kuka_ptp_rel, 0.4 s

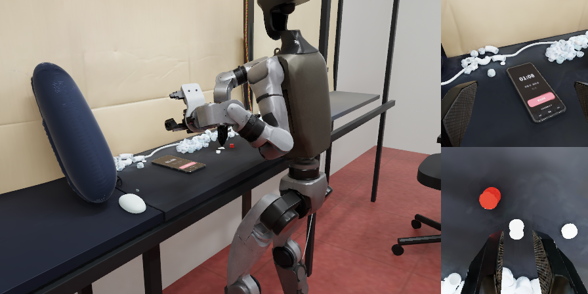R joints -89 -22 89 36 -34 -60 49, 272 -26 26, 0 -1 -100, -44 90 -1, 23. L joints 17 19 73 -38 -20 45 -83, 162 280 170, 89 -35 -29, -36 -93 2, 82. Camera -557 996 404, 61 -74 -29, -77 -63 -1

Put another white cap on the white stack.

R: PTP_REL {A1 0.20, A2 0.28, A3 -0.02, A4 0.39, A5 -0.42, A6 0.01, A7 -0.27}
R: GRIP(23.6)
